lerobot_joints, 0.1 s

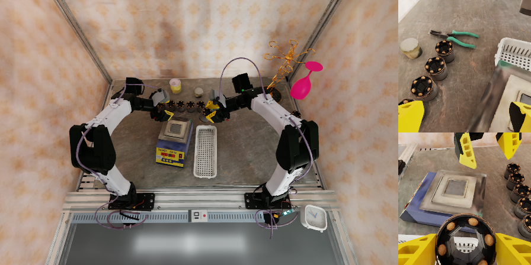R joints 18 103 84 -42 -57 -55, 343 -41 211, -2 88 -48, 100 1 -3, 49. L joints -1 100 75 -33 50 54, 398 145 174, 28 -79 -55, -95 -30 -5, 77. Camera -115 3 852, 49 0 -87, 0 -100 0
{"right_j1.pos": 18.4, "right_j2.pos": 102.8, "right_j3.pos": 83.9, "right_j4.pos": -42.0, "right_j5.pos": -57.1, "right_j6.pos": -54.6, "right_grip.pos": 53, "left_j1.pos": -1.4, "left_j2.pos": 100.1, "left_j3.pos": 75.1, "left_j4.pos": -33.1, "left_j5.pos": 49.6, "left_j6.pos": 54.2, "left_grip.pos": 83}

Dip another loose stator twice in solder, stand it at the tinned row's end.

{"right_j1.pos": 18.4, "right_j2.pos": 102.8, "right_j3.pos": 83.9, "right_j4.pos": -42.0, "right_j5.pos": -57.1, "right_j6.pos": -54.6, "right_grip.pos": 6, "left_j1.pos": -7.8, "left_j2.pos": 96.2, "left_j3.pos": 76.7, "left_j4.pos": -38.7, "left_j5.pos": 44.4, "left_j6.pos": 53.4, "left_grip.pos": 84}
